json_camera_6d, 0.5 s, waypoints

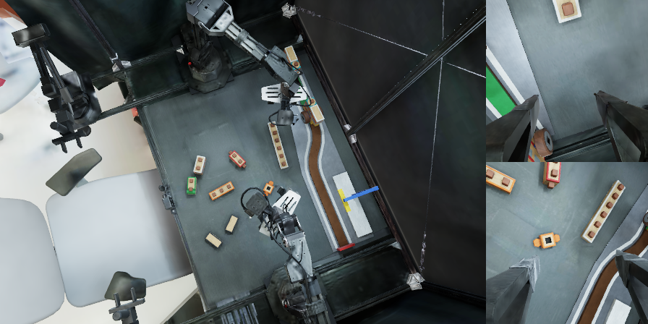R 86 106 1079, -22 -41 88, 57 -79 -23, 61. L 132 -220 1273, -6 16 99, -100 2 -6, 47. Camera 1349, 1 -20 -98
{"right": {"position": [0.086, 0.106, 1.079], "rotation": [-0.791, -0.455, -0.408, 0.572, -0.788, -0.229], "gripper": 0.061}, "left": {"position": [0.132, -0.220, 1.273], "rotation": [0.027, 0.987, -0.159, -0.998, 0.017, -0.061], "gripper": 0.047}}

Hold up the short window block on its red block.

{"right": {"position": [0.086, 0.106, 1.079], "rotation": [-0.791, -0.456, -0.408, 0.572, -0.788, -0.229], "gripper": 0.063}, "left": {"position": [-0.026, -0.077, 1.232], "rotation": [-0.213, 0.960, -0.183, -0.976, -0.219, -0.009], "gripper": 0.047}}
